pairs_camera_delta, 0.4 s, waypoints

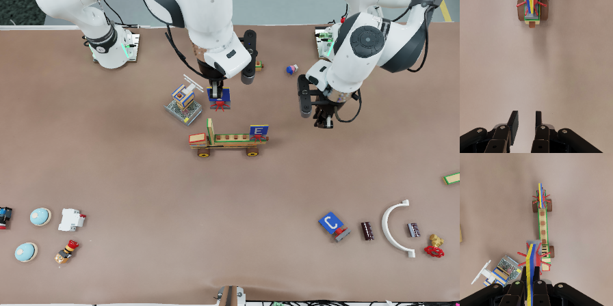R -31 -169 752, 3 31 95, -3 95 -31, 9. L 286 -107 890, 1 35 94, -1 -94 35, 24. Camera 1038, -2 -35 -94

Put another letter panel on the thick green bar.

R: position x=+28 y=+29 z=+43 rotation rx=-1.8 ry=-1.8 rz=-1.6 grip=-9 | L: position x=+0 y=+0 z=+0 grip=-1
